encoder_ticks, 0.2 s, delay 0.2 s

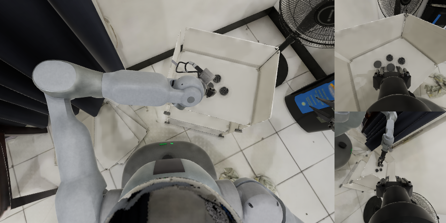R joints -128 40 144 112 46 15 -85, 257 -431 776, 74 51 -45, 56 -9 82, 30. L joints -41 -77 71 -106 -136 29 -49, 433 -200 513, 38 -45 -81, -76 -65 0, 53. Camera 136 5 1243, 24 -1 -97, -4 -100 0
591,2507,3691,3320,2573,2221,1081,30,1582,1175,2855,842,501,2378,1491,53

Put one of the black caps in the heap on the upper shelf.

591,2507,3691,3320,2573,2221,1081,30,1511,1223,2838,755,393,2380,1448,53
